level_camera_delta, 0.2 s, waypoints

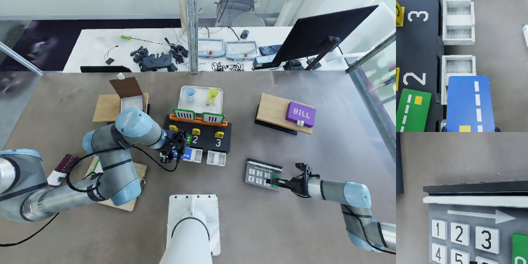R 368 742 1, -56 81 15, 79 58 -21, 0. L -109 603 133, 20 98 -3, -15 0 -99, 54. Camera 802, -1 94 35, 100 1 0

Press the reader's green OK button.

R550505499500500499499 L500499500500500500461
